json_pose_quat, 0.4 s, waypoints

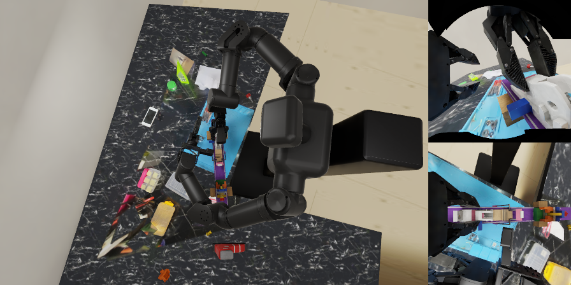R 278 -36 91, -8 29 -95, 96 27 0, 41. L 405 -116 114, 0 -96 -28, 24 27 -93, 54. Camera 245 211 1259, 4 -19 -98, -98 -21 0
{"right": {"position": [0.278, -0.036, 0.091], "rotation": [0.118, -0.599, -0.787, -0.093], "gripper": 0.041}, "left": {"position": [0.405, -0.116, 0.114], "rotation": [0.074, 0.096, 0.794, -0.595], "gripper": 0.054}}

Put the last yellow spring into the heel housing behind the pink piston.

{"right": {"position": [0.271, -0.069, 0.140], "rotation": [0.129, -0.583, -0.796, -0.095], "gripper": 0.050}, "left": {"position": [0.381, -0.044, 0.122], "rotation": [0.092, 0.042, 0.842, -0.530], "gripper": 0.041}}
